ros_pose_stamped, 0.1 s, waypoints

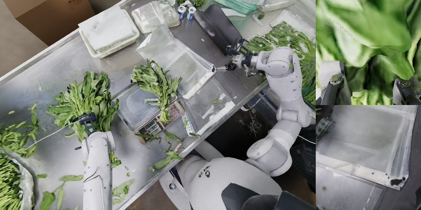R 457 -445 243, 75 32 -57, 37 -93 -4, 126. L 573 296 188, 39 23 -89, -29 -89 -36, 40. Camera 368 59 935, 16 -14 -98, -65 -76 0
right_pose: {position: {x: 0.4573, y: -0.4450, z: 0.2433}, orientation: {x: -0.873, y: -0.155, z: -0.450, w: 0.106}}
right_gripper: {position: 0.1262}
left_pose: {position: {x: 0.5727, y: 0.2960, z: 0.1885}, orientation: {x: -0.955, y: 0.180, z: -0.177, w: 0.156}}
left_gripper: {position: 0.0396}

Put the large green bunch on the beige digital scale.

left_pose: {position: {x: 0.5607, y: 0.2115, z: 0.1883}, orientation: {x: -0.967, y: 0.086, z: -0.162, w: 0.179}}
left_gripper: {position: 0.0000}
